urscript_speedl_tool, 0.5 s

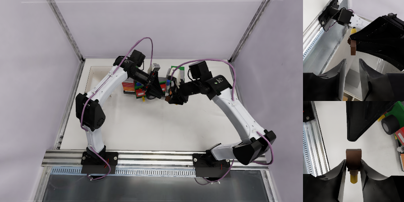R 89 676 399, -79 60 14, 27 13 95, 26. L 40 665 423, 87 38 -30, 41 -91 3, 24. Camera 956, 0 87 50, 100 1 0

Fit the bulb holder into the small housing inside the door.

speedl(in_tool([0.000, 0.000, 0.000, 0.00, 0.00, 0.00]), a=5) # right
rq_move(255) # right
speedl(in_tool([0.000, 0.000, 0.027, 0.00, 0.00, 0.00]), a=5) # left
rq_move(187) # left
